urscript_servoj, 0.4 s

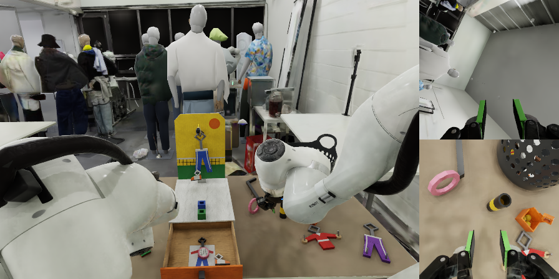R joints 10 -19 20 -153 -44 148 60, 438 -233 92, 52 -22 -83, 4 -96 28, 40. L joints 57 -47 -94 -152 106 111 54, 509 316 255, 80 37 48, -60 46 65, 37. Camera -309 -14 611, 94 1 -34, 1 -100 -2
servoj([0.1683, -0.3294, 0.3546, -2.6735, -0.7621, 2.5906, 1.0417]) # right
rq_move(131) # right
servoj([0.9928, -0.8129, -1.6399, -2.6535, 1.8560, 1.9303, 0.9346]) # left
rq_move(139) # left

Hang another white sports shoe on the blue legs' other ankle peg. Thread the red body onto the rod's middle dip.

servoj([0.3325, -0.5496, -0.0884, -2.8584, -0.3171, 2.4888, 0.3598]) # right
servoj([0.8291, -0.7091, -1.5792, -2.5878, 1.5855, 1.9383, 0.7248]) # left
rq_move(141) # left
